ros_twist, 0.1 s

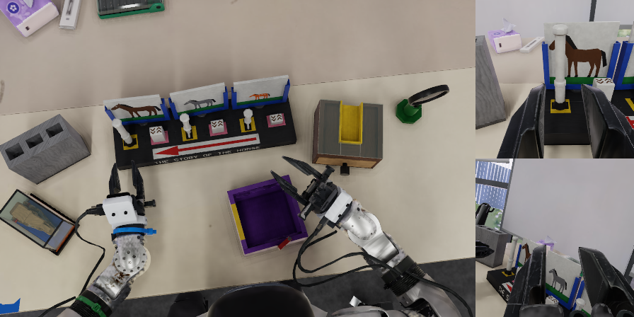R 263 -77 208, 60 74 31, 70 -67 25, 26. L 319 199 109, 100 5 -2, 5 -100 0, 28. Camera 70 17 958, 28 -3 -96, -11 -99 0

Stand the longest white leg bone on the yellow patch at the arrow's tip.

finished: true
